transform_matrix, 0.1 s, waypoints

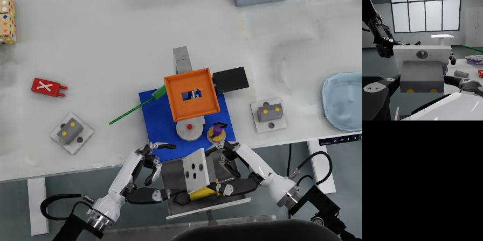R 294 -27 161, -9 99 12, 99 10 -4, 51, tips -15 110 193, -15 185 201, -26 128 150, -48 134 144, -69 139 137. L 302 38 167, 9 -91 40, 99 5 -12, 83, tips 56 105 193, 57 206 200, 60 135 146, 80 139 136, 101 145 128. Camera 95 35 1181, 29 -1 -96, -5 -100 0
right matrix: 0.054 0.994 -0.095 0.294 -0.111 0.100 0.989 -0.027 0.992 -0.043 0.116 0.161; gripper: 0.051; thumb: -0.015 0.110 0.193; index: -0.015 0.185 0.201; middle: -0.026 0.128 0.150; ring: -0.048 0.134 0.144; little: -0.069 0.139 0.137
left matrix: -0.087 0.992 0.093 0.302 -0.410 0.049 -0.911 0.038 -0.908 -0.117 0.403 0.167; gripper: 0.083; thumb: 0.056 0.105 0.193; index: 0.057 0.206 0.200; middle: 0.060 0.135 0.146; ring: 0.080 0.139 0.136; little: 0.101 0.145 0.128

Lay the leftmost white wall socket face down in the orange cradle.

right matrix: -0.082 0.977 -0.197 0.287 0.039 0.201 0.979 -0.040 0.996 0.072 -0.054 0.194; gripper: 0.033; thumb: -0.015 0.109 0.193
left matrix: -0.088 0.991 0.096 0.301 -0.406 0.053 -0.912 0.039 -0.910 -0.119 0.398 0.166; gripper: 0.087; thumb: 0.057 0.105 0.193
